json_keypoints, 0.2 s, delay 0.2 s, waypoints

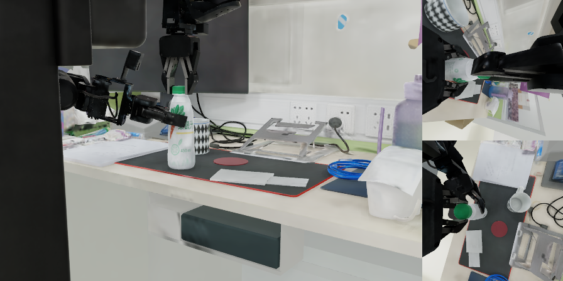R 226 10 192, -1 0 -100, 27 -96 0, 39. L 234 4 119, 56 -79 -25, -82 -57 -1, 57. Camera -600 -714 267, 78 60 -18, 61 -80 0
{"right": {"points": [227.5, 9.7, 311.7, 218.3, 38.6, 191.9, 234.5, -18.6, 191.6]}, "left": {"points": [167.1, 99.5, 149.7, 202.1, -17.8, 119.0, 265.5, 26.6, 119.5]}}

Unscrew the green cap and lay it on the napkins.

{"right": {"points": [230.2, 11.5, 314.5, 222.5, 17.7, 194.4, 237.5, 4.4, 194.5]}, "left": {"points": [168.1, 98.8, 150.0, 219.3, -6.8, 118.9, 249.3, 14.0, 119.1]}}
